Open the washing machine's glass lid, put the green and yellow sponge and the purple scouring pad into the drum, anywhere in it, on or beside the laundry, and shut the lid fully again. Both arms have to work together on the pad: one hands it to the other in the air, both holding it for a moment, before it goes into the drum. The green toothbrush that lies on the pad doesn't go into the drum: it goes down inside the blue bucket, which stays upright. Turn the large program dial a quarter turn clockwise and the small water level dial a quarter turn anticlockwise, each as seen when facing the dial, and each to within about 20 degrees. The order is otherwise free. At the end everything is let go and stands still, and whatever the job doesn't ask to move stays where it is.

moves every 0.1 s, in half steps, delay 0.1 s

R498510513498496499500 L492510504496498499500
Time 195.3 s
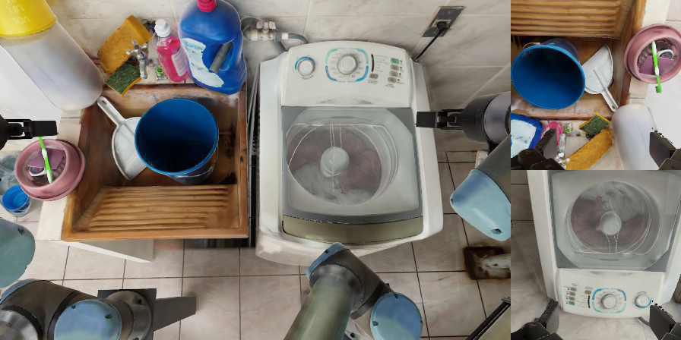C570 R591641328502587549400503499088 L392646323496588548400498496088

R496522529500494497500 L485520507494498498500
R492548560499486494500 L468542517487496498500
R490564581499482492500 L458556522482494497500
R486580603495478489500 L442578530473492496500
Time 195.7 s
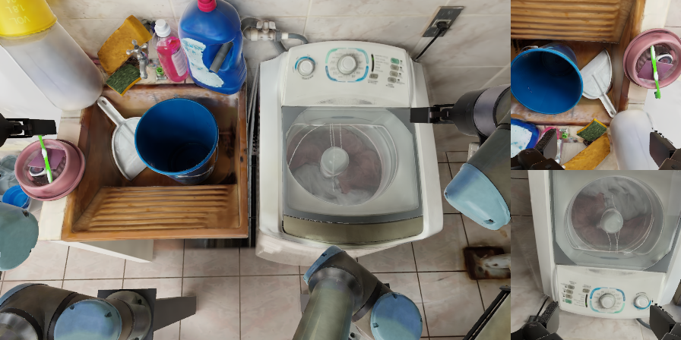C570 R590648337502587549401506492088 L387652326496591541400499493088

R486584607495478489500 L437582534473492493500
R485590612495476489500 L433590536470490494500
R485588612496474488500 L433590536470490494500
R485588612496474488500 L431590535470490494500
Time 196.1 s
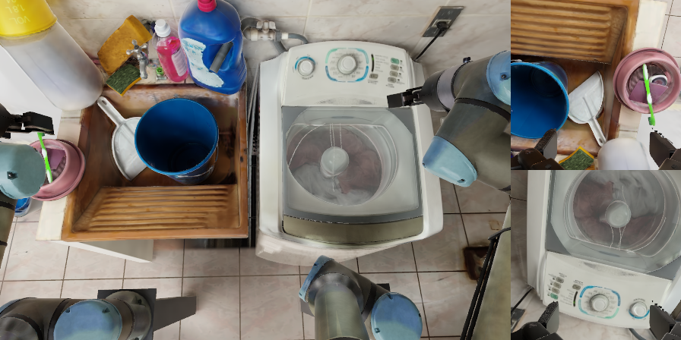C570 R588664357501588547404513477088 L375668332498597523401501487088

R485588612496474488500 L431590535470492494500
R485586612497476490500 L433590533470490494500
R485586614496476488500 L434590534470490494500
R486586613496476488500 L431590535470490494500
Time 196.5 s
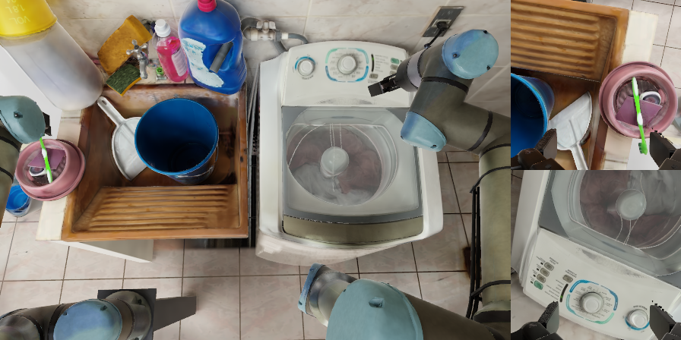C570 R585678375500589545409518464088 L365683338501600506402502482088

R486586613496474488500 L433590536469492493500
R485586612497474490500 L431590535469492493500
R484586613498474489500 L434590534470490494500
R486584610496476488500 L436584531472490495500
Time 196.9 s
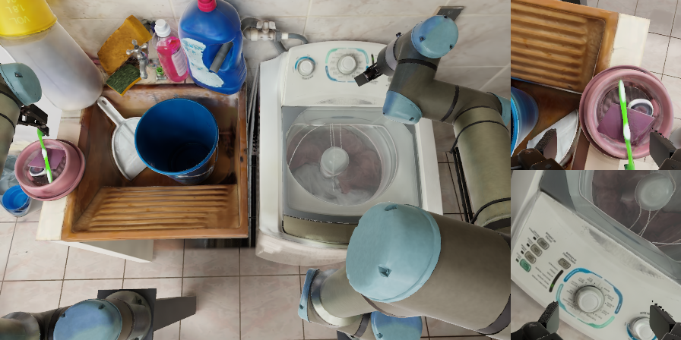C570 R583695398499590543418524448088 L351702345506599485403502475088

R486582607496476488500 L440578529473492496500
R487570591497480490500 L451562524478494497500
R489560578497482493500 L459552520482494497500
R493540551499488494500 L474534513490496498500
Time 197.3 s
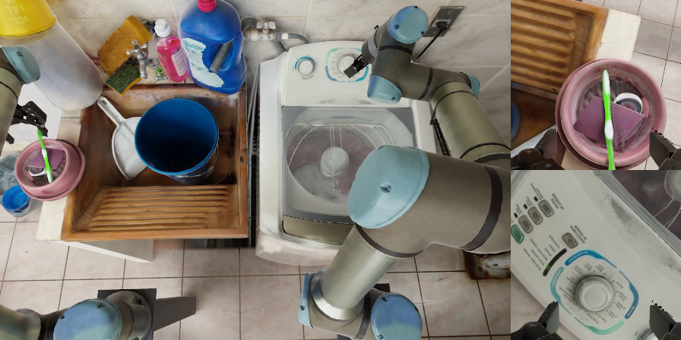C570 R580709416499591542428528437088 L342714350510595471404500471088

R495530538498492496500 L480526508491496499500
R497514515 L490512503
R499506509 L493506503
hold
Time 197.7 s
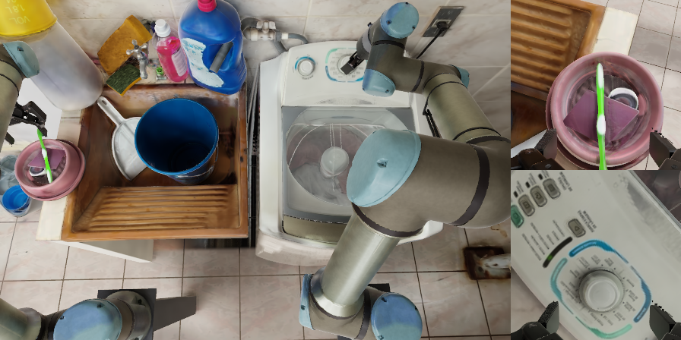C570 R580712420499591541430529434088 L339717351511594467405500469088

hold
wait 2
R497516508500500500460 L498514499500500500479
R497534515500500500460 L500530497500500500479
R495550524500500500460 L501546496500500500460
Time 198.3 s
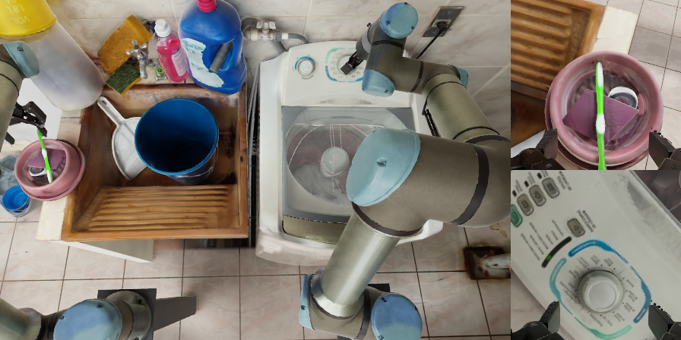C570 R580715421499591541431529434068 L339719351511594467405500469070

R496554527500500500478 L502548494500500500474
R497542522500500500494 L501546496500500500463
R498530516 L501540496500500500479
R500518510 L500534497500500500486
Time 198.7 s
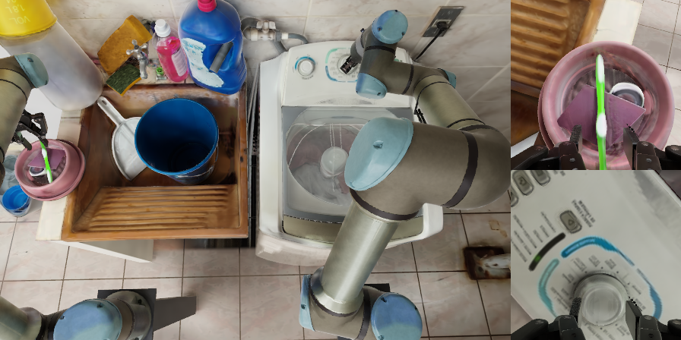C570 R579723425499591541431529434046 L339727350511594467405500469028

R500518510 L500530497
R500512507 L498528499
R499508504 L500526500
R499504502 L501516498
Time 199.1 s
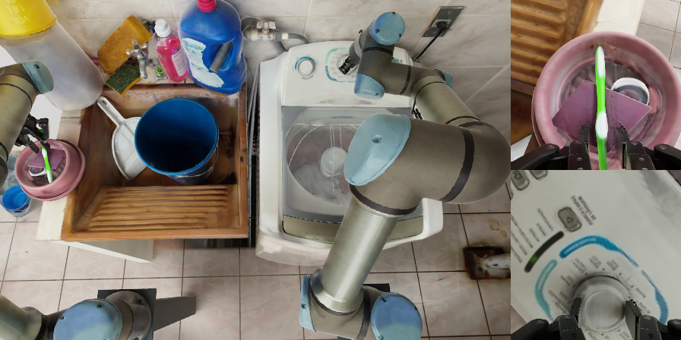C570 R579725427499591541431529434046 L339732350511594467405500469028

R500504500 L501506498
R500506500 L501500498500500500472
R501506498 L500500500500500500472
R501506498 L500500500500500500474
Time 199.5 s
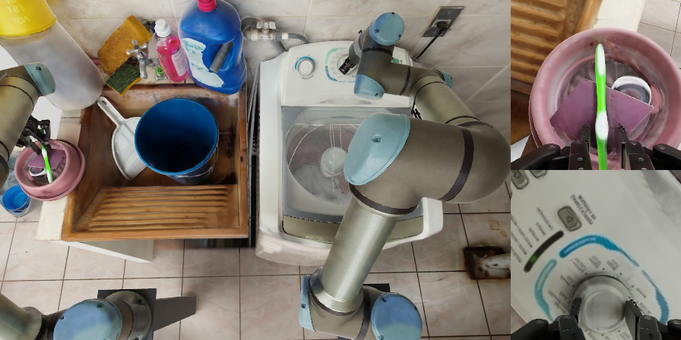C570 R579725427499591541431529434046 L339733350511594467405500469019

R501506498 L500500500500500500489
L500500500500500500489
L500500500500500500489
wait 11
R501504498501514506500 L500480500
R501504498501526513500 L500460500
